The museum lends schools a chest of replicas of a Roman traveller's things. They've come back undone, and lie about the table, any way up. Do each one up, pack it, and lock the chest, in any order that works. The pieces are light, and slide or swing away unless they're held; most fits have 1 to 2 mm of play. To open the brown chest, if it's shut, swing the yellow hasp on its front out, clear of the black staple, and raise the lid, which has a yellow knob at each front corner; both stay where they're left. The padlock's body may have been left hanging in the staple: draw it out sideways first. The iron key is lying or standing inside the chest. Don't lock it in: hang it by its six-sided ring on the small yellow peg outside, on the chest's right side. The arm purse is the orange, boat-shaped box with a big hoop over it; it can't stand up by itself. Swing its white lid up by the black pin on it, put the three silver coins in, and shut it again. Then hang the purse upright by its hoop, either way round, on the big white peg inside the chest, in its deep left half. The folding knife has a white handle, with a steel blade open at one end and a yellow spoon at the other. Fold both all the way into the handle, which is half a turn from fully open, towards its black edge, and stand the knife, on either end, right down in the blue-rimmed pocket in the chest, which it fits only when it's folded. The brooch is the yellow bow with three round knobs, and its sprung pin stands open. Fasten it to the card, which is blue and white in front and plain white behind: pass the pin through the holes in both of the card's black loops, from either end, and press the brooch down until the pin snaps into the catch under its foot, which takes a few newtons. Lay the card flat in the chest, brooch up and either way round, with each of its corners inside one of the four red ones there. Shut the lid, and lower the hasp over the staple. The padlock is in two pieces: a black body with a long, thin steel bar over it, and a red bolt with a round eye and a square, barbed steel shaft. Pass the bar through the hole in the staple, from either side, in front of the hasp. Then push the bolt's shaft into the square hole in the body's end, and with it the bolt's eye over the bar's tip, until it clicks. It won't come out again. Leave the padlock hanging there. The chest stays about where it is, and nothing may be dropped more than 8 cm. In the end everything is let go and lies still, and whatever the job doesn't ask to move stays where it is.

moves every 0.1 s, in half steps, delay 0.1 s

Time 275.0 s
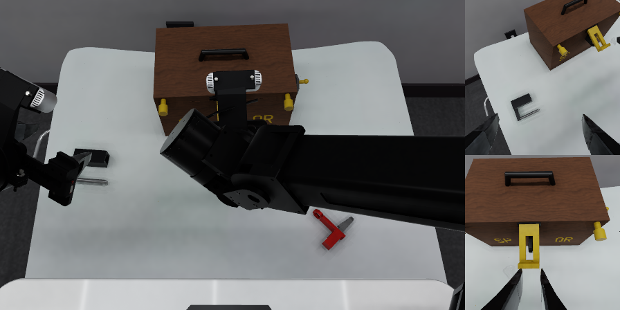C565 R499636325495568573600500506018 L444619311533570563588500453087

R489508498
R493506498
R497504499
R497504499
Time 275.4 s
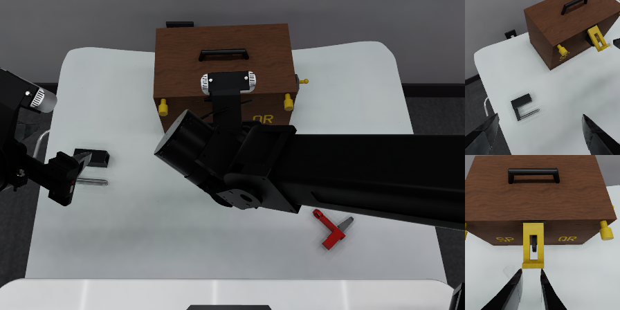C565 R498637325495569573600500506018 L444619311533570563588500453087

R497504499
R497504499
R497504499
R497504499
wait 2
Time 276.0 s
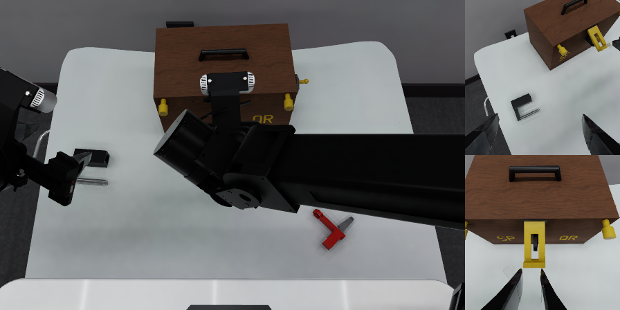C565 R498638325495569572600501507018 L444619311533570563588500453087

hold
R498512511
R498524524497500499500
R498532529
R495532527
R493534522507498502500
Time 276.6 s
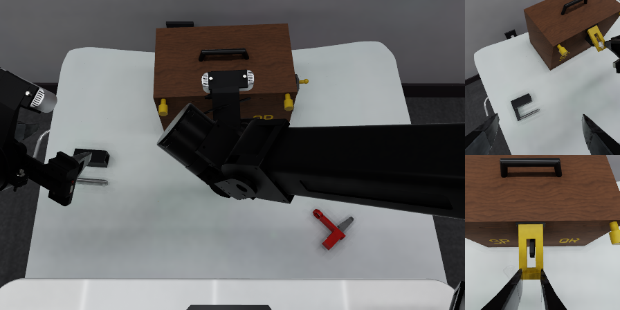C565 R498643330496570571600500506018 L444619311533570563588500453087

R494538519511498502500
R496534525515500501500
R498528530518500502500
R499520537518500502500
